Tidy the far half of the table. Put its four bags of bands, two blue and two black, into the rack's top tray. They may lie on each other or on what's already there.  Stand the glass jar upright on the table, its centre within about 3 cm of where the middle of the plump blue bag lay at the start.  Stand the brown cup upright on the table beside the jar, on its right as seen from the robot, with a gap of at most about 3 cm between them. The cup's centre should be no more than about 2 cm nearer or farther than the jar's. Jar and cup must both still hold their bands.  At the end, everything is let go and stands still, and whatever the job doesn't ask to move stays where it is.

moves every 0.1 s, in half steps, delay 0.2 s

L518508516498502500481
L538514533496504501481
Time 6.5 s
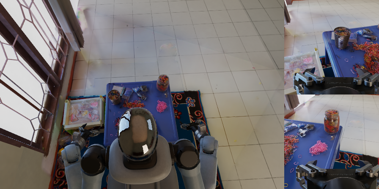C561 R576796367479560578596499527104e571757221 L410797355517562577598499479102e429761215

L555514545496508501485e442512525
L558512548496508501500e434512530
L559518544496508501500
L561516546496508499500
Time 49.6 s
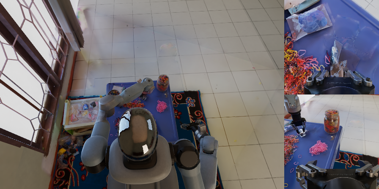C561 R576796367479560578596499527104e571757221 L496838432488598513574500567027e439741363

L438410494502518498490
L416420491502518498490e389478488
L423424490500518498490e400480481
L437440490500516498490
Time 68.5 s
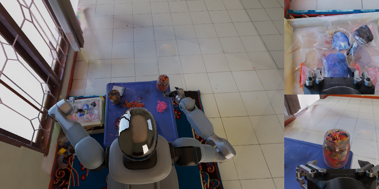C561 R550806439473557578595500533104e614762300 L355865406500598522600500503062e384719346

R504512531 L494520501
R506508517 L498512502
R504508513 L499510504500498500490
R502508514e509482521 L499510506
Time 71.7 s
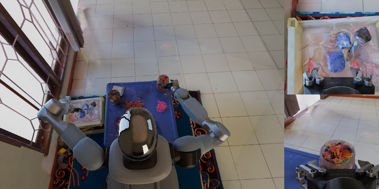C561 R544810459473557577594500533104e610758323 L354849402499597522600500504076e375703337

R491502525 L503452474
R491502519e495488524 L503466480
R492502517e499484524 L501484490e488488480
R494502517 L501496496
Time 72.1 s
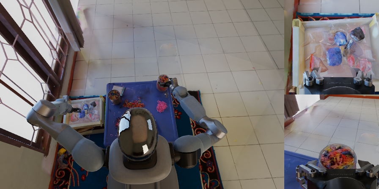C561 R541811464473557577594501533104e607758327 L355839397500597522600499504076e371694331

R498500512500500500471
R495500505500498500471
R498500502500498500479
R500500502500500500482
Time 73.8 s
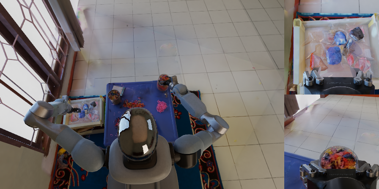C561 R542808465473559576594500534093e609752331 L355839397500597522600499505076e370693329

R495476509e503488506
R495476509
R495478507
R495478507
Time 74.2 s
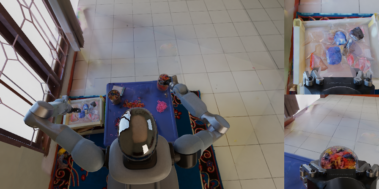C561 R541808465473559576594500534093e610751331 L355839397500597522600499505076e370693329

R495482507
R497488506
R498494502
R498496500
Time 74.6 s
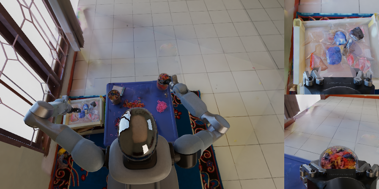C561 R541806466472558577594500534093e610751331 L355839397500597522600499505076e370693329

hold
hold
hold
hold
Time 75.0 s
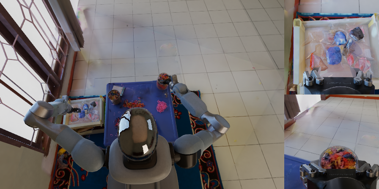C561 R541805466473557577594500533093e609752332 L355839397500597522600499505076e370693329

R474500497
R446500493500498498490
R419500487498494500490
R415502485498494500490
R421502488500494500490
R419504485500494500490e475506525
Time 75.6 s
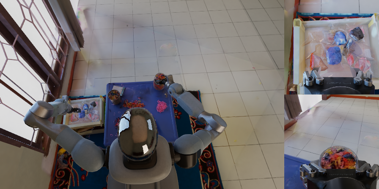C561 R528804464472557577594500535093e605754335 L355839397500597522600499505076e370693329

R419504485e472504529
R417502487500494500490
R415502485500492500490
R421504486
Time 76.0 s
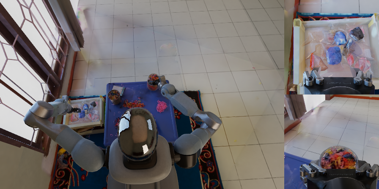C561 R514804463470557576593500537093e600756339 L355839397500597522600499505076e370693329

R423504486
R419504485498494500490e464502530
R419506485498494500490e466496532
R433506491500496498490
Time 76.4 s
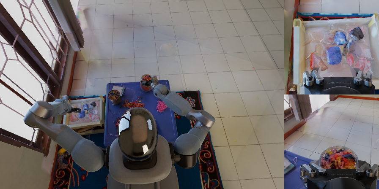C561 R499804460467558575592501540093e592758343 L355839397500597522600499505076e370693329

R455508492
R465514493
R468518496500498498490e482494518
R461518491e483490520
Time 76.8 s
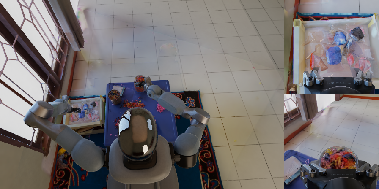C561 R488805459466557575591500541093e586758348 L355839397500597522600499505076e370693329

R476512495
R484514498
R486516496
R485520494e493492511
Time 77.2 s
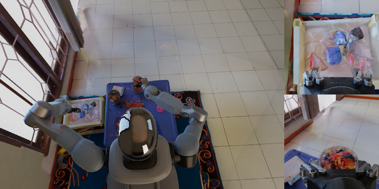C561 R484807459466557575591500542093e584757350 L355839397500597522600499505076e370693329

R487520494e494488513
R492514497
R494510499
R490514497
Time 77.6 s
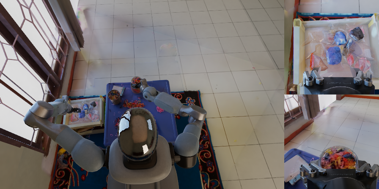C561 R482809458466557574591500542093e583756351 L355839397500597522600499505076e370693329

R490518497
R493518495
R495516493498498498514e499494506
R495512493498498498511e499492506
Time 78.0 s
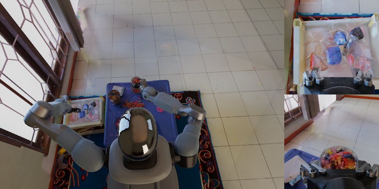C561 R481810459466557575591500542093e582756352 L355839397500597522600499505076e370693329

R498506498500498498509
R501518492
R502522488
R504524488
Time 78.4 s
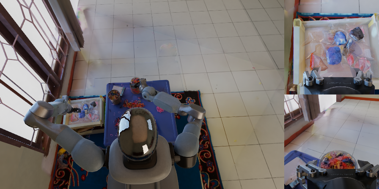C561 R480808459465556575591500542103e582755353 L355839397500597522600499505076e370693329

R503518492
R502512496
R502506498
R500504498
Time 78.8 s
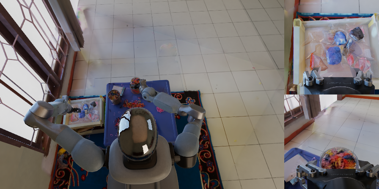C561 R480811458465557574590500543103e582756352 L355839397500597522600499505076e370693329

hold
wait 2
R511494477
R524488457
R526482441
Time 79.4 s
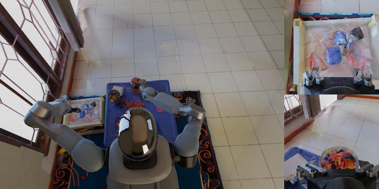C561 R483811455466558574591499542103e586756350 L355839397500597522600499505076e370693329

R520474438
R515474433
R509478431
R482490435502492502500
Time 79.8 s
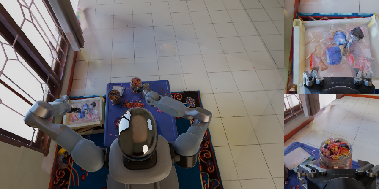C561 R488808445466558574591499542103e592755346 L355839397500597522600499505076e370693329

R461500441501488504500
R449510445501488504500
R446516451502490502500
R440516452502488502500
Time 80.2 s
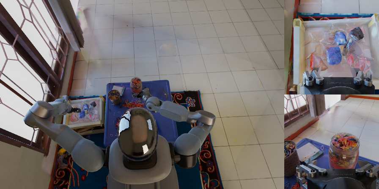C561 R484809434461557573588499547103e595757342 L355839397500597522600499505076e370693329

R442516452504488502500
R443516454504488502500
R440518452501488504500
R441514454501488504500
